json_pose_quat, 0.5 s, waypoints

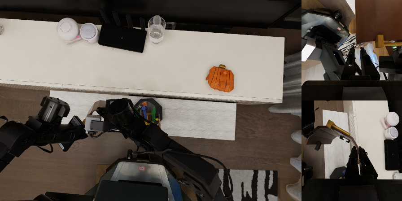R 368 144 218, 24 76 -60, 96 -9 27, 5. L 281 184 213, -10 -41 -91, 83 -54 14, 13. Camera 384 -34 870, 5 1 -100, 8 -100 -1
{"right": {"position": [0.368, 0.144, 0.218], "rotation": [0.197, -0.619, -0.645, -0.403], "gripper": 0.005}, "left": {"position": [0.281, 0.184, 0.213], "rotation": [0.160, 0.864, 0.454, -0.145], "gripper": 0.013}}

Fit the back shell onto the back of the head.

{"right": {"position": [0.368, 0.146, 0.222], "rotation": [0.199, -0.617, -0.644, -0.407], "gripper": 0.000}, "left": {"position": [0.287, 0.204, 0.252], "rotation": [0.158, 0.864, 0.455, -0.146], "gripper": 0.012}}
